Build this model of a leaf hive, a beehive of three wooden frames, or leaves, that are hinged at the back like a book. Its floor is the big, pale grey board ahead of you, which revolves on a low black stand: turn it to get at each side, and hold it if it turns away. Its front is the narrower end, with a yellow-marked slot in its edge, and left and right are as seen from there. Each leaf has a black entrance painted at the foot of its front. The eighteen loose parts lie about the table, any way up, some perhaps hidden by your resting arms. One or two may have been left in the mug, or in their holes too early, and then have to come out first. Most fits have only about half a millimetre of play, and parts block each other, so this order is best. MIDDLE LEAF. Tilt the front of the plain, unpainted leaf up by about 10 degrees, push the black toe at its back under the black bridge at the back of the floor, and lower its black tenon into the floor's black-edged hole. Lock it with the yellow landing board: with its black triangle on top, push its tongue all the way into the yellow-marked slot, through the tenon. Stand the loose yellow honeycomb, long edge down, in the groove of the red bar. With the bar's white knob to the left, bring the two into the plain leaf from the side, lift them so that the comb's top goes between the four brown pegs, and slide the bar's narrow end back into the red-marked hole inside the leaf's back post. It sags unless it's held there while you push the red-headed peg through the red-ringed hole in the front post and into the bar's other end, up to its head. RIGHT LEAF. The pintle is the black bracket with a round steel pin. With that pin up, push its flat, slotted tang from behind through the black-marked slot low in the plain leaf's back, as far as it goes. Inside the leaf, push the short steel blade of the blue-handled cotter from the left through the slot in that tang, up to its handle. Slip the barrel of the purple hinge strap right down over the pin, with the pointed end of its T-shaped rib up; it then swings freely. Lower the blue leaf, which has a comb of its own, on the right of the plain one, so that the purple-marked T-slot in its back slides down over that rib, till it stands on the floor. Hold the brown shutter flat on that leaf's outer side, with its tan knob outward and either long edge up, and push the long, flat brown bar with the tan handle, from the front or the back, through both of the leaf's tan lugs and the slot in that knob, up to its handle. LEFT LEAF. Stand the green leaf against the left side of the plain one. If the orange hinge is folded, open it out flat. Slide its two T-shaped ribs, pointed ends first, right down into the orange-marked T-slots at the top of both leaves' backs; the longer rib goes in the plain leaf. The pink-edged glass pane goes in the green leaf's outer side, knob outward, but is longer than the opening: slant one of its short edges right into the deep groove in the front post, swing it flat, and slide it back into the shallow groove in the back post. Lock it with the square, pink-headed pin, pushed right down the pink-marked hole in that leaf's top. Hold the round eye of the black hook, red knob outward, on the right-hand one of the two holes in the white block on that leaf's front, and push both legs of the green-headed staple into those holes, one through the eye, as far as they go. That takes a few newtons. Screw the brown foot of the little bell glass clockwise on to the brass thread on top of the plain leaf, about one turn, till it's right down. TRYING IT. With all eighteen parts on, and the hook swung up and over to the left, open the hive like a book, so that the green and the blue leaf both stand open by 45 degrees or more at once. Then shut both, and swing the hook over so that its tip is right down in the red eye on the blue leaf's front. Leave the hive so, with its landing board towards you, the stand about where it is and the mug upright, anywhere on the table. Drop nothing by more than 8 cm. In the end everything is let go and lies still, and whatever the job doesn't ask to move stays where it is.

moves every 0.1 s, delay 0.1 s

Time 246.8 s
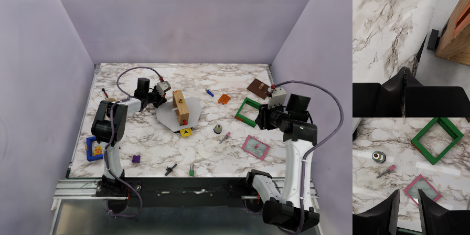C560 R590681353482568572597499525029 L486728405569550553559505419000

L487508447494480500500
L491508445494482500500
L493508443495485500500
L498508442495487499500
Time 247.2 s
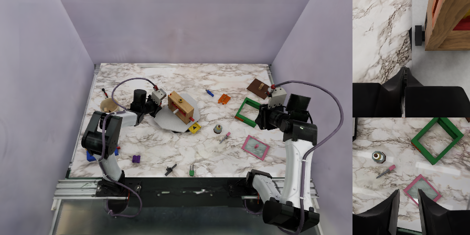C560 R590681353482568572597499525029 L481729392558550564572505430000

L500507442496488498500
L507505446497486498500
L515502448498485497500
L524499454499483497500
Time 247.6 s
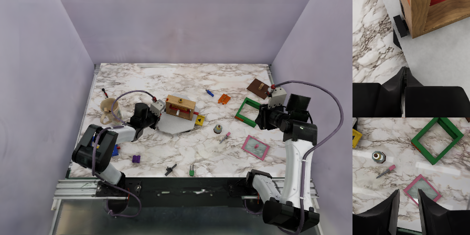C560 R590681353482568572597499525029 L481731376550554568579503439000

L530498458500481496500
L522496473500484495500
L524493479502483494500
L523490484503479494500
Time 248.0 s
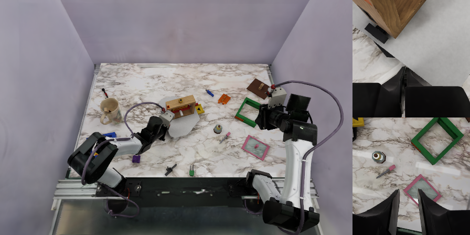C560 R590681353482568572597499525029 L491733364543556571585502447000

L517490489504482495500
L526488491504482495500
L530486499505479494500
L540484502506476495500
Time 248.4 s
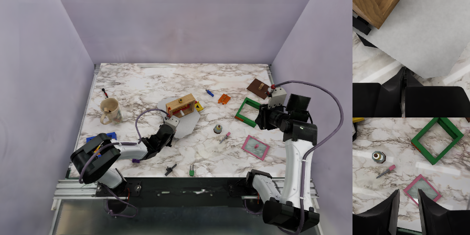C560 R590681353482568572597499525029 L497735357532559574591503458000

L547483504507476494500
L541482511507475494500
L531483515507475494500
L521484516507477495500
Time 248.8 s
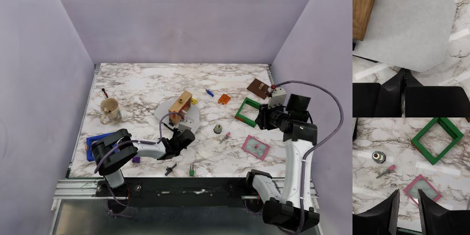C560 R590681353482568572597499525029 L514734356523559577595502470000

L515484516508480495500
L511484515508483496500
L509484515508485497500
L505484514508487497500
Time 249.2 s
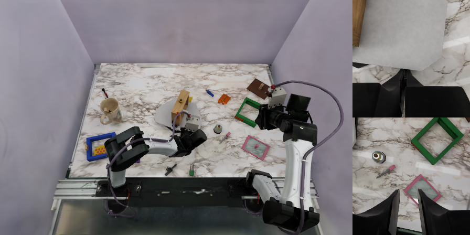C560 R590681353482568572597499525029 L520734358515559579598501481000

L504484513509488497500
L503484513509489498500
L505484514509489498500
L506484514509490498500
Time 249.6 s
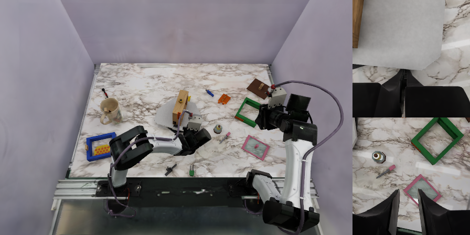C560 R590681353482568572597499525029 L522734359512560579599501485000

L506484514509490498500
L503484512510491498500
L501484511510492498500
L498484510510492499500
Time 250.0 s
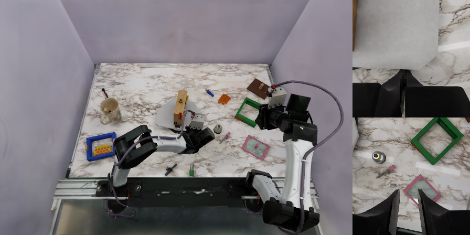C560 R590681353482567572597499525029 L525734360510560580599500488000

L497484510509493499500
L497484510509493499500
L497484510509493499500
L497485510509493499500
